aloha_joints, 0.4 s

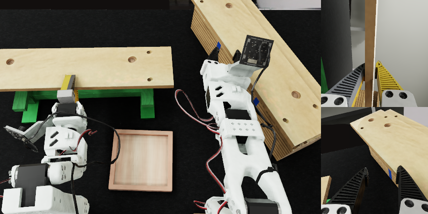R joints 1 -19 44 -5 -96, 289 -135 156, 95 -2 -32, -7 -99 -15, 27. L joints -11 -1 75 -71 3, 250 140 125, 99 9 -6, 6 0 100, 8. Camera -13 -6 573, 43 -3 -90, 0 -100 3
[-0.189, -0.016, 1.316, -1.234, 0.045, 0.07, 0.019, -0.333, 0.769, -0.093, -1.671, 0.24]

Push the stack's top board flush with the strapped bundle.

[-0.166, -0.104, 1.301, -1.164, -0.025, 0.00, 0.021, -0.304, 0.770, -0.083, -1.671, 0.23]
